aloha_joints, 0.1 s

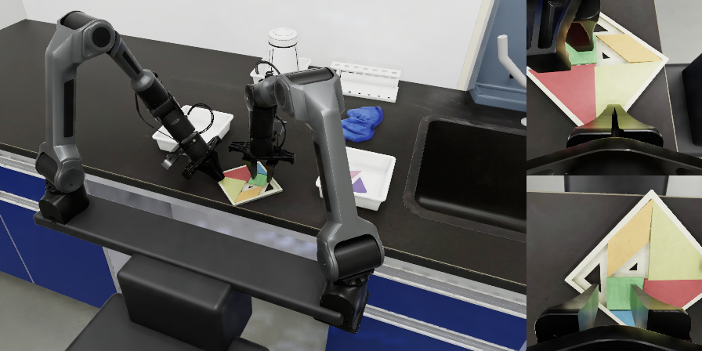R joints 45 125 -86 0 56 40, 300 -20 31, -1 -1 -100, -6 100 0, 34. L joints -20 110 -43 -72 33 -44, 263 84 23, 3 -59 -81, -100 0 -4, 0. Camera -515 -365 730, 72 30 -62, 39 -92 0
[-0.341, 1.921, -0.750, -1.261, 0.574, -0.769, 0.00, 0.782, 2.179, -1.504, 0.005, 0.978, 0.700, 0.40]

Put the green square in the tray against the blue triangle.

[-0.343, 1.927, -0.748, -1.255, 0.557, -0.775, 0.00, 0.759, 2.149, -1.423, 0.004, 0.924, 0.677, 0.31]
